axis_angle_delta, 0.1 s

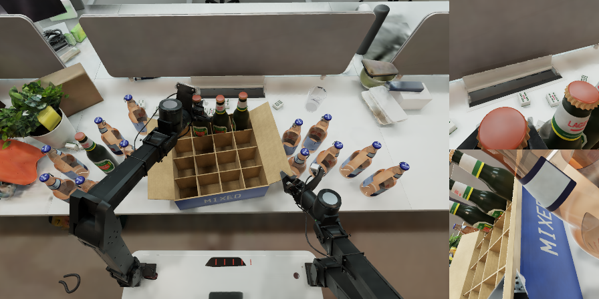R 305 -196 153, 84 49 -24, 9 -56 -82, 4. L 530 98 267, 88 -35 -32, -37 -93 0, 29. Camera -8 2 896, 48 0 -87, 0 -100 0

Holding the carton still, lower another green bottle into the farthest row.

right position: 0.0 0.0 0.0; rotation: -0.88 -0.37 0.29 0.1; gripper: 0.0
left position: 0.1 0.0 -1.2; rotation: 0.63 0.77 -0.03 0.4; gripper: 0.0
